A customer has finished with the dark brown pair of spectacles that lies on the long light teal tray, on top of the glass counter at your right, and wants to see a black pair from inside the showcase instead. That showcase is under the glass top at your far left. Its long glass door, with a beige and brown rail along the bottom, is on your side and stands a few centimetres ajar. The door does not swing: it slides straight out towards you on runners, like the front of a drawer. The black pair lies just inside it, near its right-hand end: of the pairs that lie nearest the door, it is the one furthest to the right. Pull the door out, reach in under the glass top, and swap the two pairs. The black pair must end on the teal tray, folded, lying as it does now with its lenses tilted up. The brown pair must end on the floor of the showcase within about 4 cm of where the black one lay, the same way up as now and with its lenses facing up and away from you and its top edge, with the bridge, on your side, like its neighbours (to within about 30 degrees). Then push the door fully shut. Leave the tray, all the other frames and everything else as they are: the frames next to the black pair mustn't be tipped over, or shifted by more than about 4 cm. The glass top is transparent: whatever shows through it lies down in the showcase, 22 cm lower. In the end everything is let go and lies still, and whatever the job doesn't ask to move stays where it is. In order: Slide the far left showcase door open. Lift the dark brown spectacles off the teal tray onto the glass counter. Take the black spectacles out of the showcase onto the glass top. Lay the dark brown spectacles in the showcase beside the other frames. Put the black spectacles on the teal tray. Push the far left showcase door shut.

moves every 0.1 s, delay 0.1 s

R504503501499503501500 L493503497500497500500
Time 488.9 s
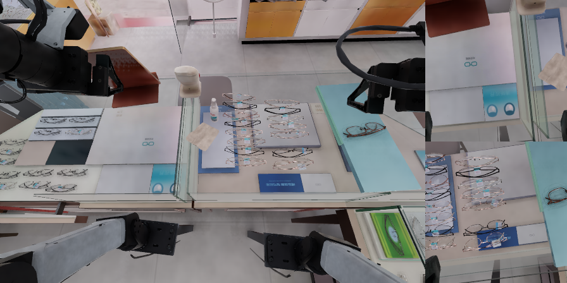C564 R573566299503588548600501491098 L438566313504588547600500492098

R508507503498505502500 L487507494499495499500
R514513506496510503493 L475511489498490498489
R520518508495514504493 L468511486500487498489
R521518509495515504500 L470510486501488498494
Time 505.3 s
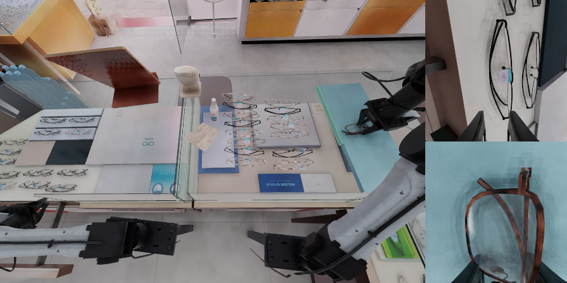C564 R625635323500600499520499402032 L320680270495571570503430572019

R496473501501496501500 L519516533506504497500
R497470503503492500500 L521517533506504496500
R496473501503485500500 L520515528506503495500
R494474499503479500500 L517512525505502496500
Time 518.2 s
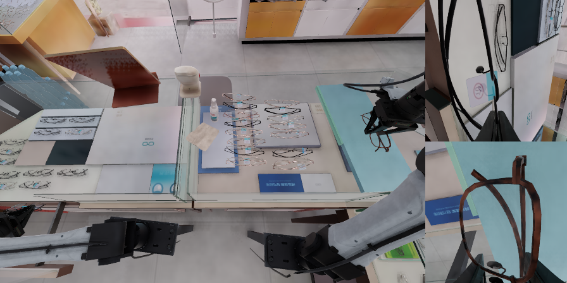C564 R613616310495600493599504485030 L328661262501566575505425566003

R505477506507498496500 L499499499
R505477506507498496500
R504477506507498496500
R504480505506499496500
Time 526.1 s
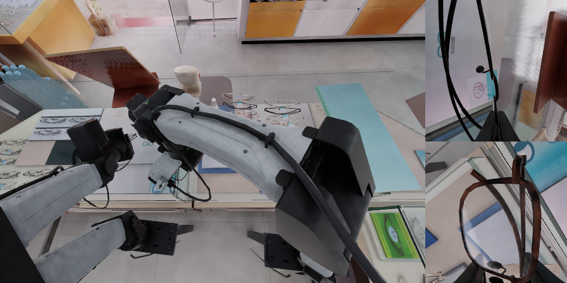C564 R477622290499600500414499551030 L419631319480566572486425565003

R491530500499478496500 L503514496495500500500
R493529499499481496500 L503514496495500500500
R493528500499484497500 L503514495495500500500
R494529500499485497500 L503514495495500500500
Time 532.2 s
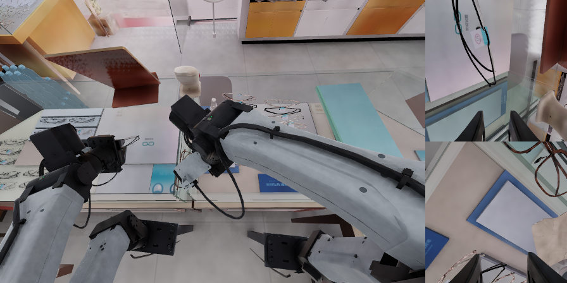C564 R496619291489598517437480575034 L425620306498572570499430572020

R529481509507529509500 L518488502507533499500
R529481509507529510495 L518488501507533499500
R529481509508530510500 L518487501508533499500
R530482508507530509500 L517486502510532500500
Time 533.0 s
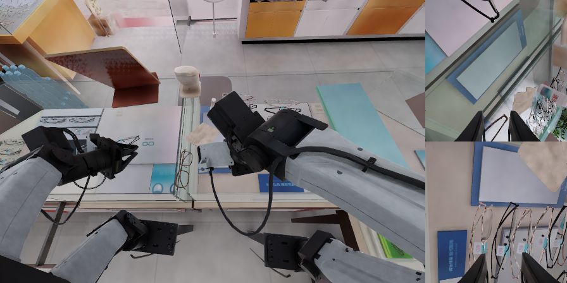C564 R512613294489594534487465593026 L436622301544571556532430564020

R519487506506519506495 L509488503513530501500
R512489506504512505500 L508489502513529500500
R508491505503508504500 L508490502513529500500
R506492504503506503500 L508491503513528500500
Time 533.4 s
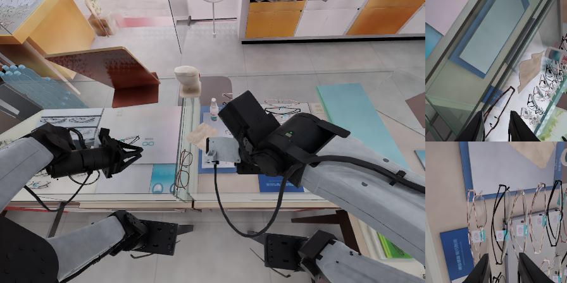C564 R517611294491592538502462592022 L441621298561568542546427551020

R505492503503504503500 L508492503513528499500
R505492503503504502500 L510494502512528499500
R505491504503504502500 L511495501512529498500
R504491504503503502500 L510496501511529498500
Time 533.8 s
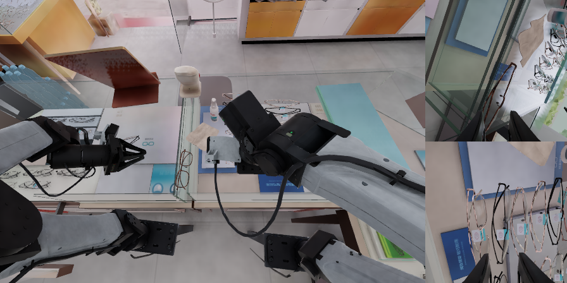C564 R517611294491592538503462593022 L444621296572564526554424535020

R504491504503503502500 L509497500510528499500
R504491504504503502500 L509499499510528499500
R504491504503503502500 L509499498509528499500
R504491503503503502500 L509500498508528498500
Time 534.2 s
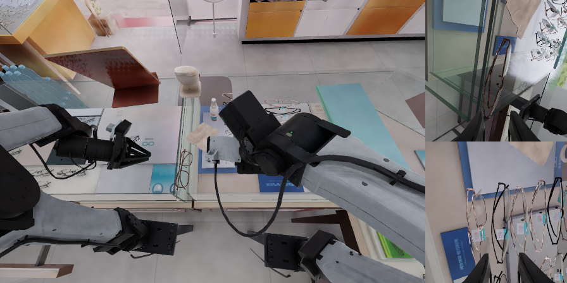C564 R517611295492592538504462592022 L448620294579561506559421516021

R504491503503503503500 L509500497508527498500
R504491503503503503500 L510502497508524498500
R504491503503503503500 L512503498508521499500
R504491503503503503500 L508501500506514499500
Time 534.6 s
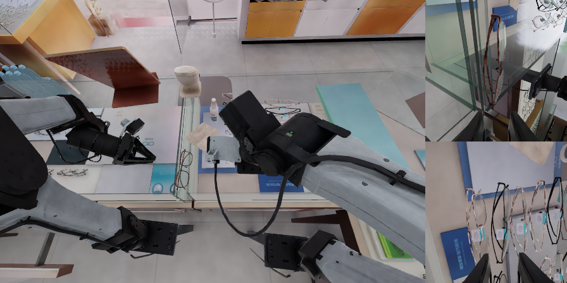C564 R517611295492592538504462592022 L452621292579560487560420496021

R504491503503503503500 L508501501506508499500
R502493503503502502500 L508501503506504499500
R501497502 L510501502506502499500
L511501500505501499500
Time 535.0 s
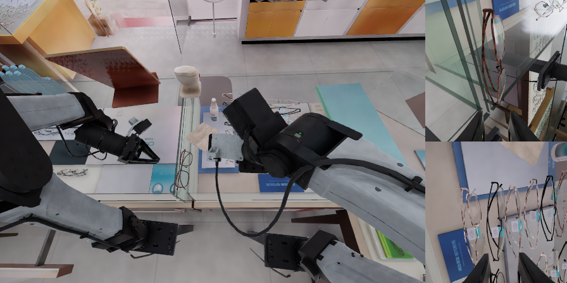C564 R518609295490591541506460591022 L454623292577561482560421487021

L510498500504500499500
L511498502504499499500
L512498502504498499500
L511497501503497498500
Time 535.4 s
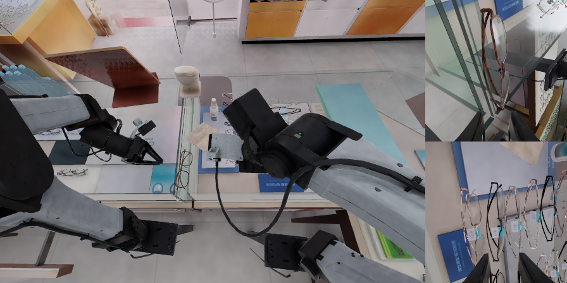C564 R518610295490591541506460591022 L456624291575564483561423482021

L508495502502497497500
L506495503502497497500
L505495503502498497500
L505495503502498497500
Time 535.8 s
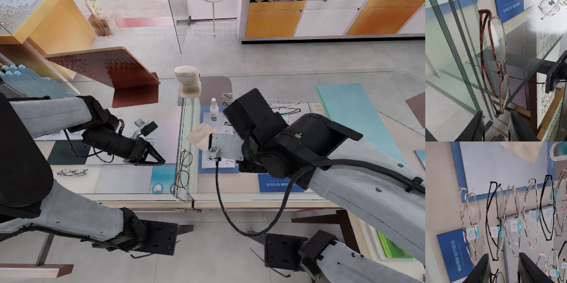C564 R518609295490591541507459591022 L458625291575564484562423482021

L505495503502498497500
L505495502502498497500
L505495502502498497500
L505495503502499497500
L505495503502499497500
L504495503502499497500
L504495503502498497500
L504495503502498497500
L504495503502498497500
L504495503502498497500
L504495503502498497500
L504495503502499497500
L503497502
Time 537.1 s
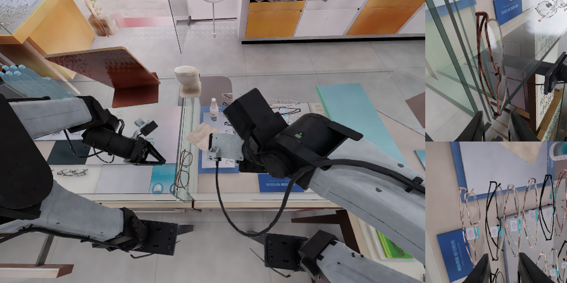C564 R518609295490591541507459591022 L458624291576563485561423482021

L502498501
hold
hold
hold
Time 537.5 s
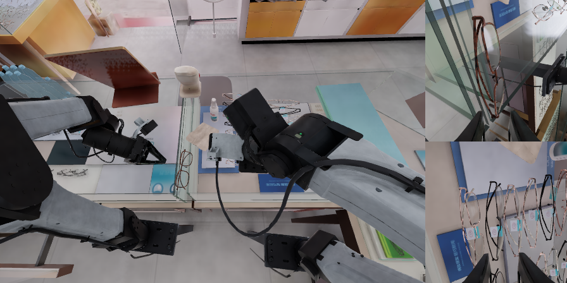C564 R518609295490591541507459591022 L459624292577563486560422482021

L503502497
L506504495501500500500
L510509490500499500500
L513511487500497500500
L515512485498496500500
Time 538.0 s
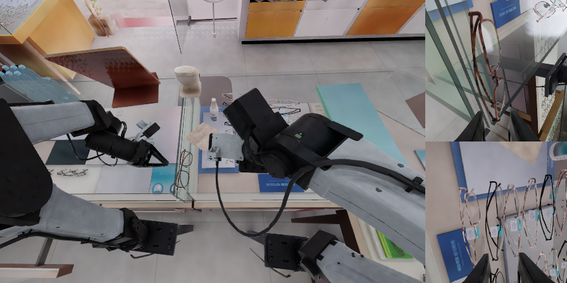C564 R518609295490591541507459591022 L461626290577563487560423480021

L515511485498496499500
L511507490497496499500
L509506493497497499500
L509506495498498500500
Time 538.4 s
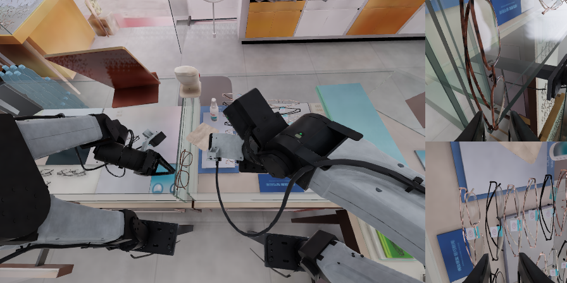C564 R518609295490591541507459591022 L465629285577563488561422482021

L507504496
L507504496
L507505498
L506505498
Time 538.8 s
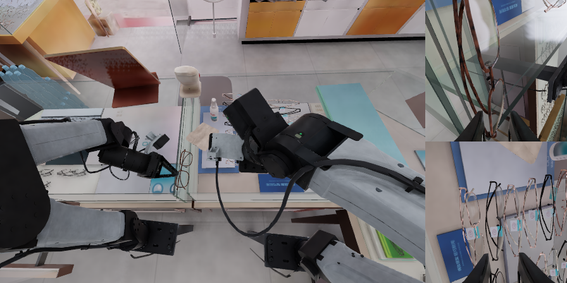C564 R518609295490591541507459591022 L467631284577563489561423483021

L505504497
L505504497
L506504497
L505504498
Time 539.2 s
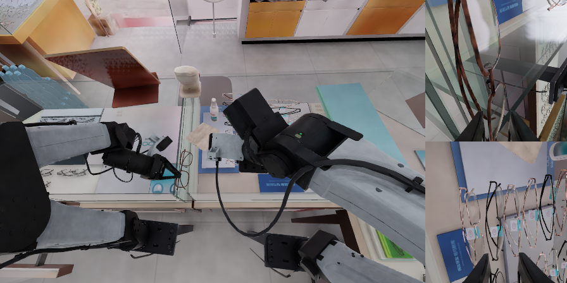C564 R518609295490591541507459591022 L469633283577563488561422483021

L505504498
L503503499
L502501499
hold
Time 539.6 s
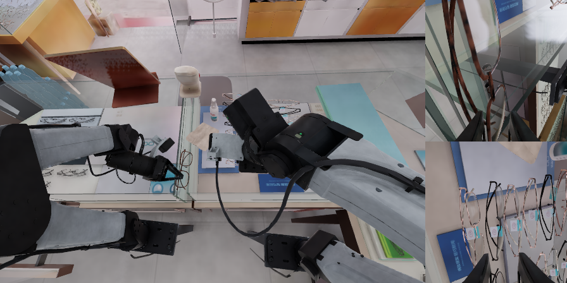C564 R518609295490591541507459591022 L470634282577563488561422484021

hold
L501501500500499499495
L501501500500499499495
L500500500499499500492
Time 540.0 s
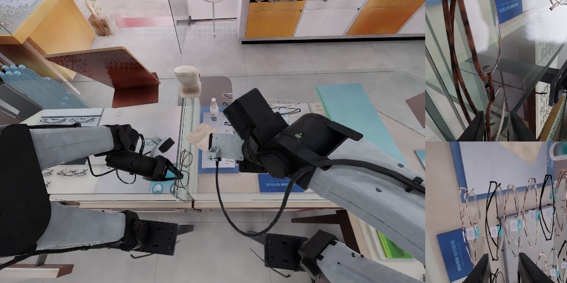C564 R518609295490591541507459591022 L471634282577562489561422484018

L500500500499500500493
L500500501500500500494
L500500502500500500495
L500500501500500500495
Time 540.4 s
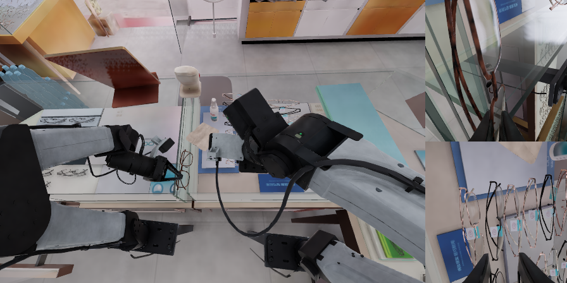C564 R518609295490591541507459591022 L471634282578562489560422485007

L499501501500500501495
L497503500
L496504500500501503500
L496504500500501503500
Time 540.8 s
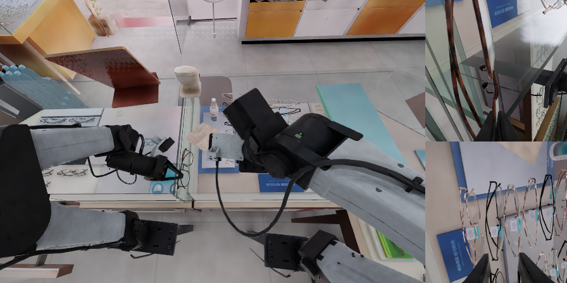C564 R518609295490591541507459591022 L472633283579560490559420485003

L496504500500501503500
L495497500500501503506
L494491500500501503500
L492478503501501503500
L491467509503501502500
L485464512505498502500
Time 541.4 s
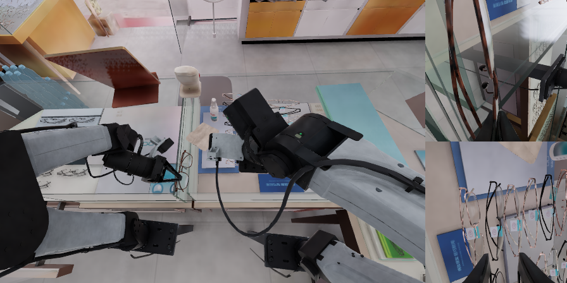C564 R518609295490591541507459591022 L471629280578561486560421488003

L480465511506494501500
L472469508505489502500
L466472507505485502500
L468478507505486502500
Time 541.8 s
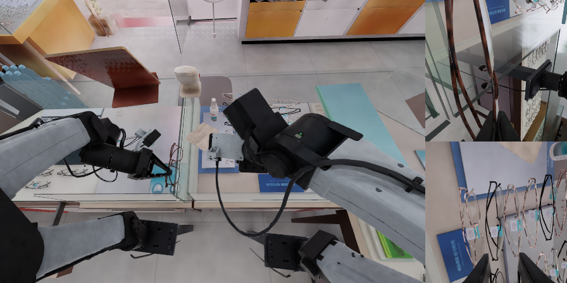C564 R518609295490591541507459591022 L465617281579561494561421494003

L473482506505489502500
L483489505504495502500
L490494504504498502500
L494496504503500502500
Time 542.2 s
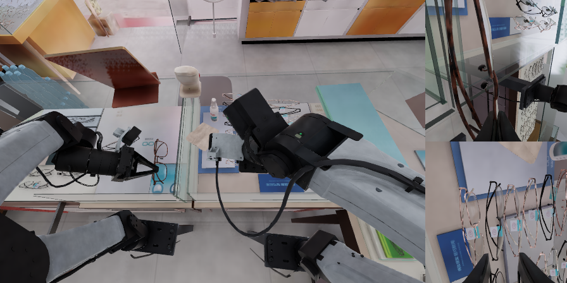C564 R518609295490591541507459591022 L459613282579561505561421500003

L494496503
L494496503
L495496503
L495496504
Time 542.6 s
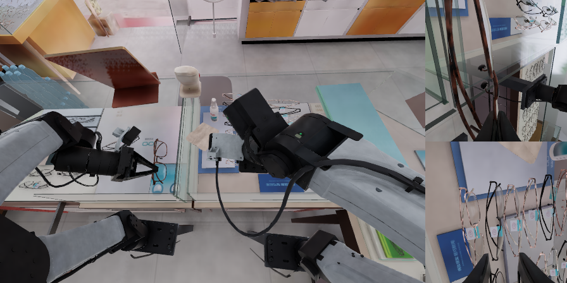C564 R518609295490591541507459591022 L459613282579562505562421499003

L495496504
L495496504
L495496504
L495496504
L496497503
L497499501
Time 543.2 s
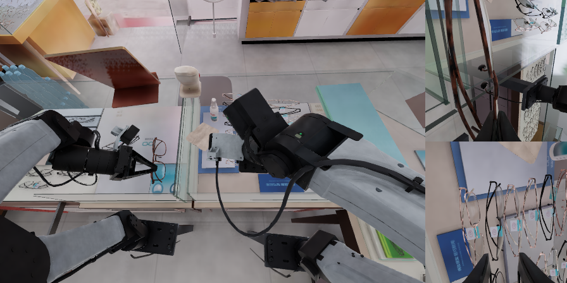C564 R518609295490591541507459591022 L458612283578562506562422498003

hold
hold
hold
hold
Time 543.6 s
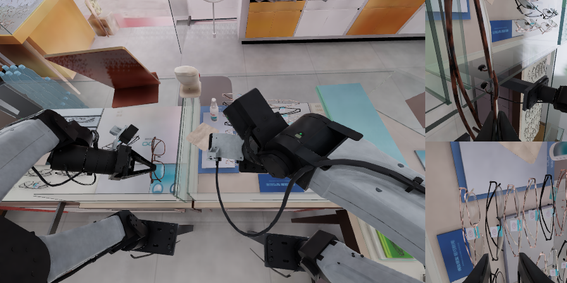C564 R518609295490591541507459591022 L457612283578562507563422498003

L491500498500497500500
L483501496500493500500
L471503493500489500500
L464504490500488501500
L463505489500489501500
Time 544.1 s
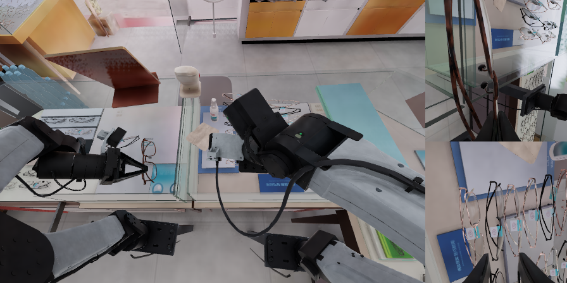C564 R518609295490591541507459591022 L450611282577562516562422506003

L462506488501490502500
L461506488502489501500
L460506487501489501500
L461505487502489502500
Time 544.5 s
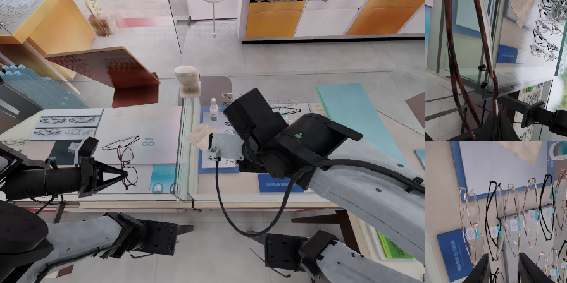C564 R518609295490591541507459591022 L436612279572562530560422518003

L461505487502489502500
L462505487502488502500
R497500500 L461505488500488500500
R493500500 L461505488499487499500
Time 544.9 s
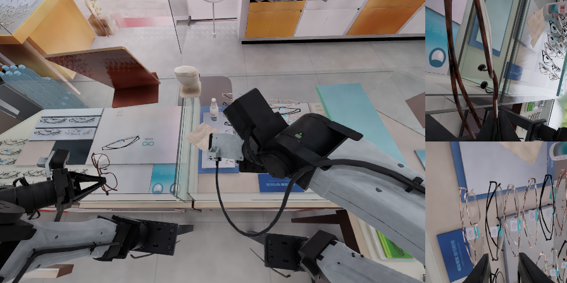C564 R518609295490591541507459591022 L422613275564563543558423526003

R490500500501499500500 L462505488499487499500
R479502500502498500500 L462505488499486498500
R468503500503496500500 L461505489499485497500
R463505500503496500500 L461505489498485496500
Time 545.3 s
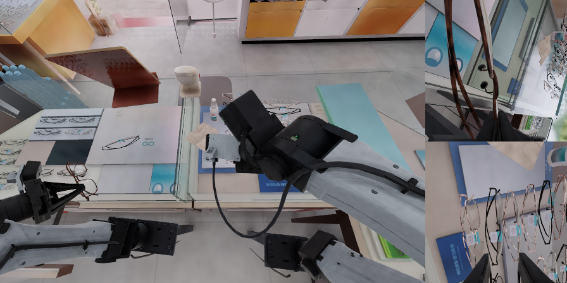C564 R514610295489590542506458591022 L408614271556564553554424536003

R459502502505497500500 L462505490498484496500
R455499504506497501500 L462504491499483497500
R452497505507497502500 L461504492500482497500
R465496505506498501500 L472503497500487497500
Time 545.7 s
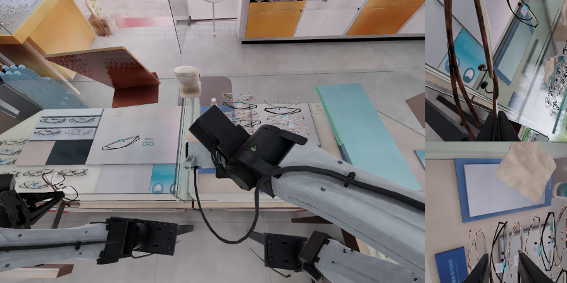C564 R502613294486589544500455589022 L394615266547565560547424545003

R465496504506498501500 L471504497501486497500
R460496505506497501500 L466505496501485497500
R451497504507496502500 L459506493501482497500
R464497503505498501500 L470505497501486497500
